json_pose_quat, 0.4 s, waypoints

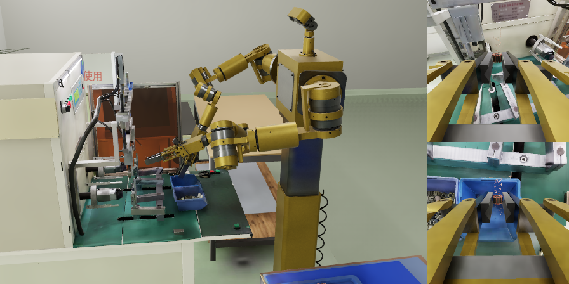R 461 -92 89, 42 4 -90, 11 -99 0, 16. L 587 106 238, 92 -13 -36, -17 -98 -8, 15. Camera 513 1776 917, -10 -93 -34, -99 10 0
{"right": {"position": [0.461, -0.092, 0.089], "rotation": [0.010, -0.974, -0.053, -0.218], "gripper": 0.016}, "left": {"position": [0.587, 0.106, 0.238], "rotation": [0.015, 0.819, -0.091, 0.566], "gripper": 0.015}}

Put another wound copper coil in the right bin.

{"right": {"position": [0.459, -0.091, 0.077], "rotation": [0.010, -0.975, -0.052, -0.217], "gripper": 0.009}, "left": {"rotation": [0.013, 0.818, -0.089, 0.568], "gripper": 0.009}}
